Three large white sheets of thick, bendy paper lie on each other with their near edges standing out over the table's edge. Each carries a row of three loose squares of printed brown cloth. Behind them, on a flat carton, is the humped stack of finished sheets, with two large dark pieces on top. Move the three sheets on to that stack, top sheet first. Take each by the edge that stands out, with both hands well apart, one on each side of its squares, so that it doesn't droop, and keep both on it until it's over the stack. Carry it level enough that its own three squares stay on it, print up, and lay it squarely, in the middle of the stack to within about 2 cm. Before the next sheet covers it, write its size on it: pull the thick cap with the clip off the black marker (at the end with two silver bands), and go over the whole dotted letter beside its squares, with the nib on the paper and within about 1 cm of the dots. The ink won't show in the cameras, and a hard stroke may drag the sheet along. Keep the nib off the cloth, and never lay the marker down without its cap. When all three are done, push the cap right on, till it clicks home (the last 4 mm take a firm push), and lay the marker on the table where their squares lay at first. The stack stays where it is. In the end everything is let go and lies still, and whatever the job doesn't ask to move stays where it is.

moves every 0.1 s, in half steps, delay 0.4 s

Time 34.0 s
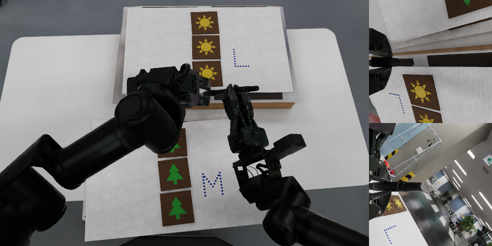C569 R534659339481500598581556515015e606636226 L521680343548582531501464593016e431637266

R509492558492500485490 L469500539511502511490
R508510563486500482490 L460500549514506516490
R511508574486502480490 L448498560518504518490
R509504576486502482490e481498542 L448498560518504518490
R509506574486502482490e476500545 L451502556516506518490
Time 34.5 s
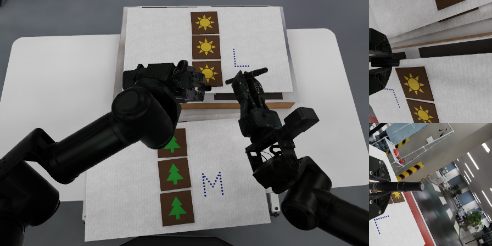C569 R539657347482513597588547510015e611628230 L517680348544583535505459591016e429634268

R509506574486502482490 L451500558518506520490
R509506576486502482490 L448500560518506520490
R509504576486502482490 L451498558516506518490
R507506575484502482490 L448498560516504518490
R507508575484500482490 L451498558518504518490
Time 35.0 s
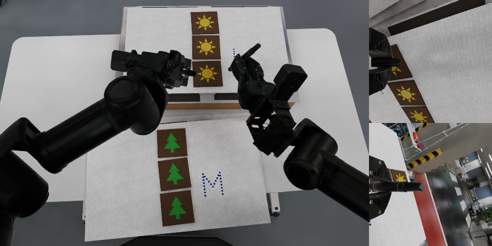C569 R541662364486531594595532504015e608626241 L505680362532583545518448584016e426628272

R505508575486500482490 L451500556518506518490
R507508573486502482490 L449500556516506518490
R502516563486502482490 L449500558516504518490
R501522557488500484490 L450500560518504518490
R500528548488500486490 L453500555516506516490
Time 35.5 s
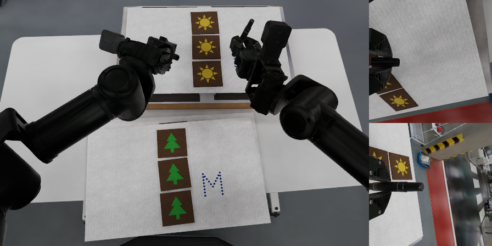C569 R543666382493547588599515500015e598622256 L492680376521580557532440573016e424623274

R503516529493502491490 L474500531509504509490
R500520514 L484516518509502509490
R501534506 L492530515513504512490
R502540502 L495540507509504511490
R498534500 L495536505507504509490
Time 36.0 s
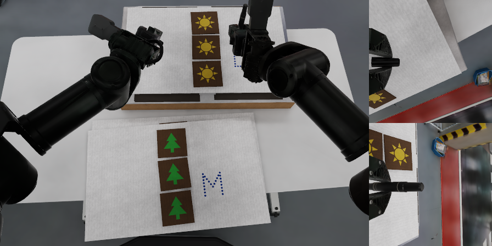C569 R544671395501557582600501498015e585617269 L480681390512574566545436563016e425620276

R500528500e486518496 L495526505507502507490e513516494
R500518500 L498522502
R500512498 L504518499500500500490
R500506498 L502514500
R500504498 L504514500502502500490
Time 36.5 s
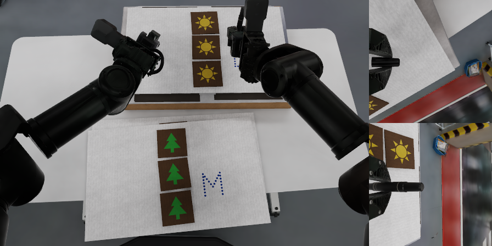C569 R544677397502557582600500498015e582618270 L477687393507568573553436555016e427622276

R500504498 L504516500
L502514500
L502508498
L502508496
L502508496
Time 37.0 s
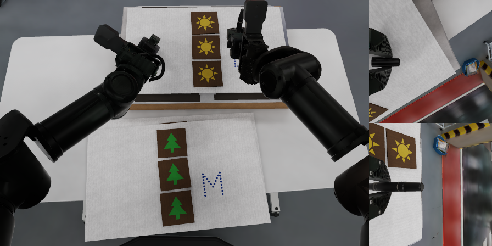C569 R544679397502557582600500498015e581620270 L477691393506567574554436554016e429624275

L502508496
L500508496
L500506496
L502506496
L502508496
R500504500 L502508496
R500508500 L502506496
R500510500 L500506496
R500510502 L500508496
R500512500 L502508496
R500512500 L502506496
R500512500 L500506496
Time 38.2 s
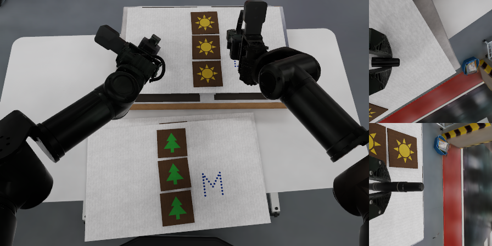C569 R544680397502557582600500498015e580620270 L477692394506567574554435554016e430625275

R500516498 L502508496
R500500500 L502508496
R500500500500500500490 L500508496
L500506496
L503506494
